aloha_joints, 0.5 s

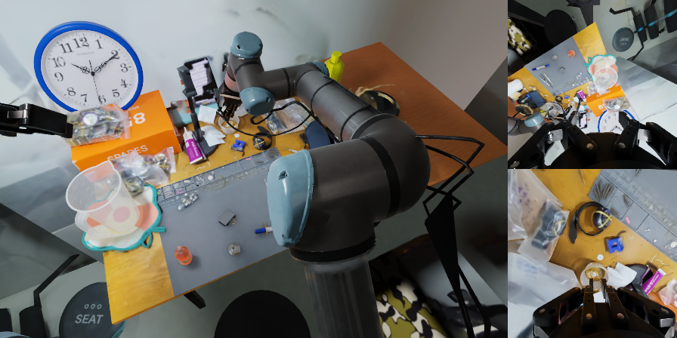R joints 107 -38 58 -124 -79 -39, 770 129 67, 16 26 -95, -84 54 0, 20. L joints 72 -126 111 -103 -82 -16, 377 355 432, 49 -2 -87, 2 100 -1, 88. Camera 85 -1 769, 56 4 -83, 4 -100 -2
[1.249, -2.202, 1.933, -1.803, -1.437, -0.272, 1.00, 1.869, -0.658, 1.004, -2.156, -1.372, -0.674, 0.23]

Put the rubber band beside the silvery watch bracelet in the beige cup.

[1.249, -2.202, 1.933, -1.803, -1.437, -0.272, 1.00, 1.866, -0.640, 0.994, -2.164, -1.370, -0.679, 0.11]
